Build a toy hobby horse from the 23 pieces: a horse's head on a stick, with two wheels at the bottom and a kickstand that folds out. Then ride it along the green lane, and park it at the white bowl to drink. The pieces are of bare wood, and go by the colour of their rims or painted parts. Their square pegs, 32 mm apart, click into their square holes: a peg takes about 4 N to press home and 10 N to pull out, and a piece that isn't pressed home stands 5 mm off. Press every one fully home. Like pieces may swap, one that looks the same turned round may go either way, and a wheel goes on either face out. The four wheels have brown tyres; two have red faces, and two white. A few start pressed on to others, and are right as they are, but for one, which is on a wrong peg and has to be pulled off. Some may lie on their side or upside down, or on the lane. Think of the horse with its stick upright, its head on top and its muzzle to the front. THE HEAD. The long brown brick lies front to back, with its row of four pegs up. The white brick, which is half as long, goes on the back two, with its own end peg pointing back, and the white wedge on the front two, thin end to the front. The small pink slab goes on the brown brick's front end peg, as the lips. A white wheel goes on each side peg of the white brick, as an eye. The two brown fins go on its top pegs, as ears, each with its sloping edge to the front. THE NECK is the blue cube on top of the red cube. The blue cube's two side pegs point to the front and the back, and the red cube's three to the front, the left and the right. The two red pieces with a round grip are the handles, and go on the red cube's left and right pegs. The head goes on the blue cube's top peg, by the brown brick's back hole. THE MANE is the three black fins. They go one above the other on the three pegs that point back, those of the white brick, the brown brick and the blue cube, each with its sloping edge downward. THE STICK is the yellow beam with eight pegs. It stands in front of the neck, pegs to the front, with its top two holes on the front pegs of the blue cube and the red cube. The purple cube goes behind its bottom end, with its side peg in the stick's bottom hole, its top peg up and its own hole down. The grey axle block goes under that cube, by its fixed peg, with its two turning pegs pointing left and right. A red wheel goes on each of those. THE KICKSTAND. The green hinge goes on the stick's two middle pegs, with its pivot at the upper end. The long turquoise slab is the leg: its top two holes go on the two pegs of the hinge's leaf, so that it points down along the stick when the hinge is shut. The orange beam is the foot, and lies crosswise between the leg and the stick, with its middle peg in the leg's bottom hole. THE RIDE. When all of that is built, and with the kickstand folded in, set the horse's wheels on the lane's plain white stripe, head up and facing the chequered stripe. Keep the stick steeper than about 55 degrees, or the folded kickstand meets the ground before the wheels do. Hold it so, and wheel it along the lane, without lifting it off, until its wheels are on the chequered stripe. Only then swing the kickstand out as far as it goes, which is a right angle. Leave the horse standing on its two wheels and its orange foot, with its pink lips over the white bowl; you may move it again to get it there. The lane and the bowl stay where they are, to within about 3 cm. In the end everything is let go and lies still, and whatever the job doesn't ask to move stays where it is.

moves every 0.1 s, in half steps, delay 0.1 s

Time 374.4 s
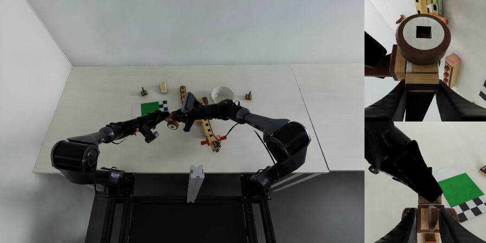C560 R491684361416551518523503597024 L482690365575540553449585508031

R498492504 L507494495
R509490499500500500500 L507494495
R521488495 L505496497
R544476493496500498500
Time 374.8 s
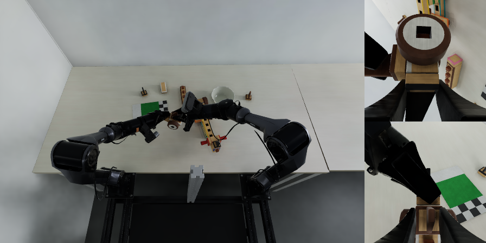C560 R492683361416551519524502597024 L482690365576539552450586508031

R564466489
R575482530483512490500
R579502569473524482500
R587524602465536478500
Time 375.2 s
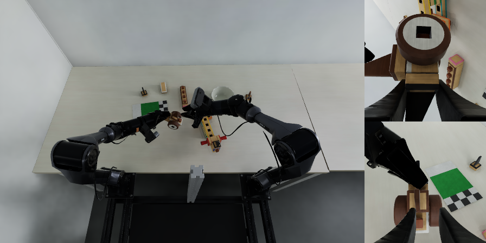C560 R504679366420556521530507595024 L483689365576539552450586509031

R595538617463542475500
R604552612461546473500
R611558605461548473500
R620560596464550474500
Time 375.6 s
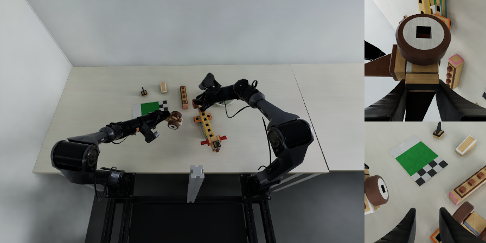C560 R518685383433569527551518584024 L483689365576539552450586509031

R625560593465552475500
R632556585468554476500
R636554580471556476500
R643552573475556476500
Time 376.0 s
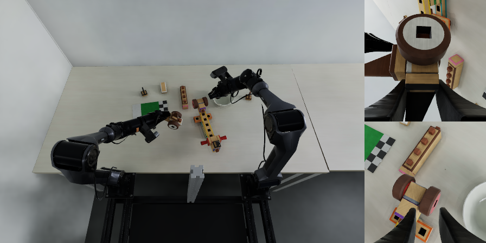C560 R541696400454584530579522558024 L483689365576539552450586509031

R646550568478556476500
R650550563481558477500
R654548558481560477500
R651548547484558477500
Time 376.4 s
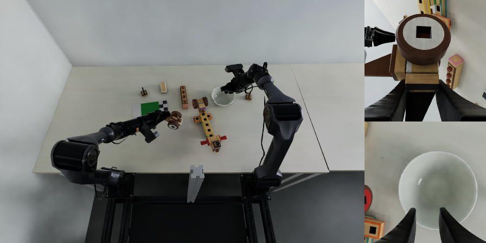C560 R562703409473591530593517531024 L483689365576539552450586509031

R651548540485556479500
R635544532489550481500
R621538525490546483500
R595530516494536485500
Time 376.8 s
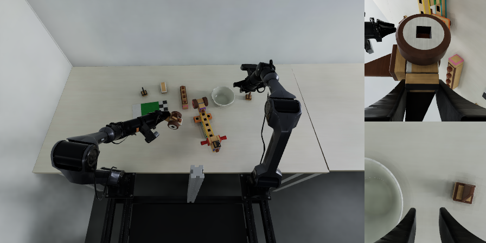C560 R585712415492596527600508501024 L483689365576539552450586509031

R574522511496528488500
R545512508497516492500
R523504508499508496500
R512498506
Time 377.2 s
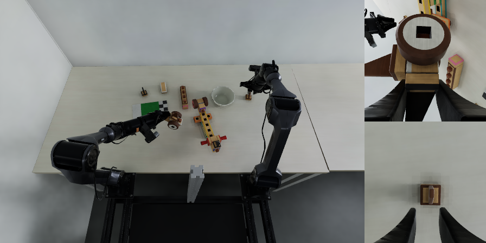C560 R595716417501597525599502487024 L483689365576539552450586509031

R508498504
R508498504
R508498504
R507498503
R504500502
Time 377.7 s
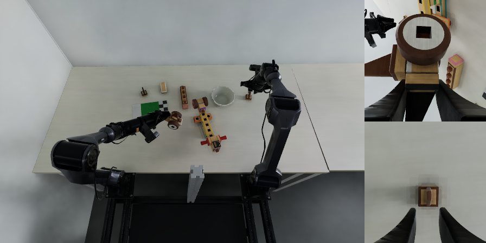C560 R596715417502597525599501486024 L483689365576539552450586509031

hold
hold
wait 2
R500516503
R497534507499498498500
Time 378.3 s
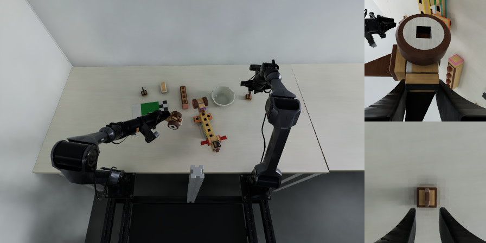C560 R596716417502597525599501486024 L483689365576539552450586509031

R499546513
R498552518
R497546520
R497538520
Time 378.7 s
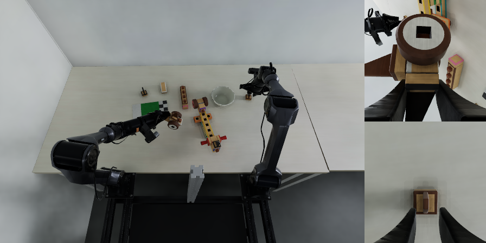C560 R597724418503597522599500486024 L483689365576539552450586509031

R496526518506500498500
R494518516506500498500
R493508515
R491504509
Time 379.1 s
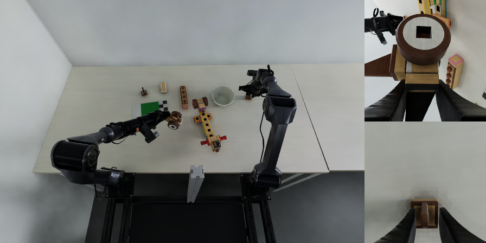C560 R597728419504597524599500485024 L483689365576539552450586509031

R492502506
R493500507
R493500507
R492500506
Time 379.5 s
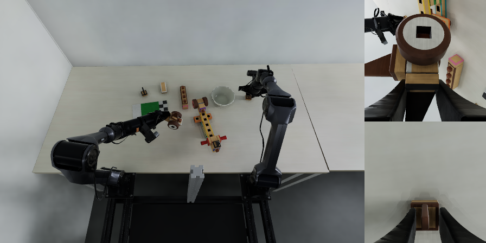C560 R597728420504597524599500485024 L483689365576539552450586509031

R493500505
R497500502
hold
hold
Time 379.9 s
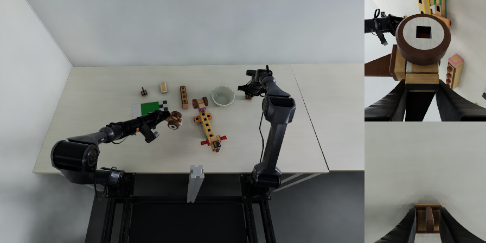C560 R596728421504597525599500486024 L483689365576539552450586509031

hold
R499500498500498500476
R499500498500498500476
R500502497500500500491
R500500497
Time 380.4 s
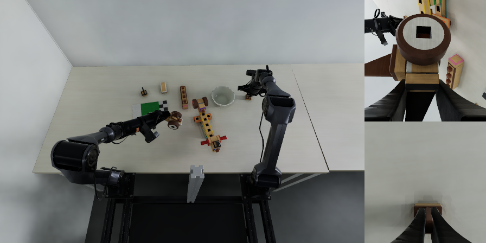C560 R596728421504597525599500486005 L483689365576539552450586509031

hold
R499500498498500501496
R502486499
R502472499
R505442497501500502495
R506414498
R512382489516490508495
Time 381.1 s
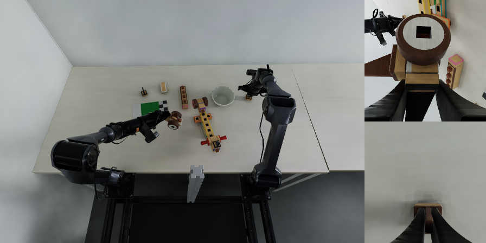C560 R596725419504597524599500486005 L483689365576539552450586509031

R515366477528480515495
R487368458534470517496
R457376450536464516495
R416392447535458512495
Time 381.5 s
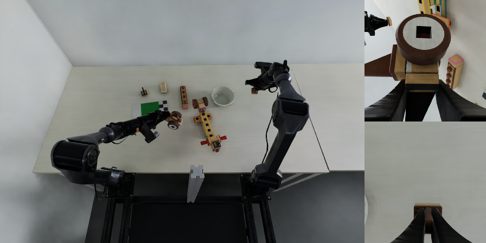C560 R595702413491592538600510500005 L483689365576539552450586509031

R390402446535456507495
R379412446533456506495
R371418447535456505495
R370420448534456503495
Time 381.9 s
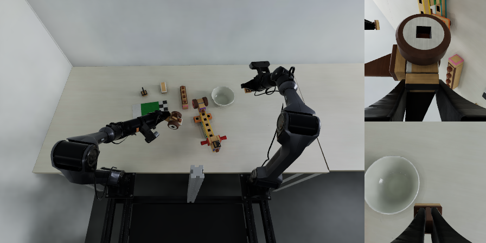C560 R580689404478584549596512523005 L483689365576539552450586509031

R370422448534456503495
R370422445534458503495
R371424442535458505495
R373426438535456505495
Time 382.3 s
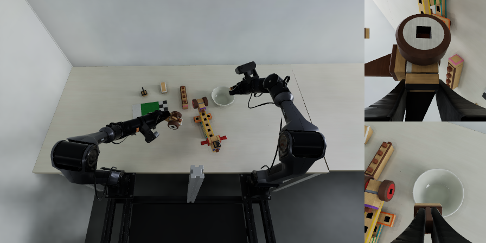C560 R556676393461573556586506551005 L483689365576539552450586509031

R374428433535456505495
R375438427533454506495
R376448422532454507495
R377470416525452507495
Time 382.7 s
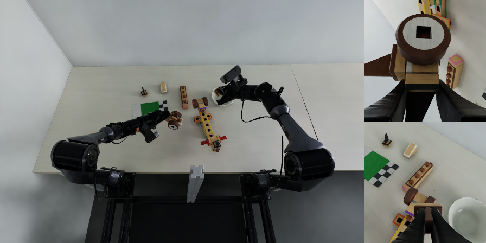C560 R535667381444561556569496573005 L483689365576539552450586509031

R376488412521452505495
R383520414511454502495
R387544416504456499495
R401566426498460497495
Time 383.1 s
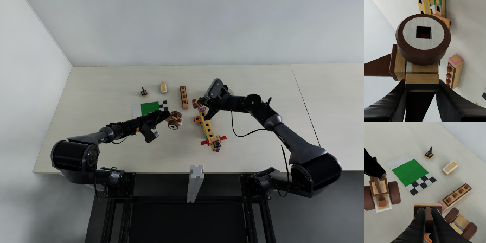C560 R515669365430557542546491588005 L483689365576539552450586509031

R412582435494466495495
R435574460494478495495
R453560482496488498495
R472536498
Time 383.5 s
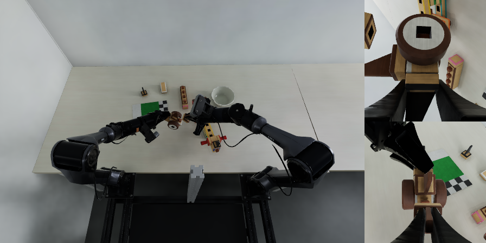C560 R503682356426561529531492595005 L483689365576539552450586509031

R481524504
R488512504
R491506501
R493502500
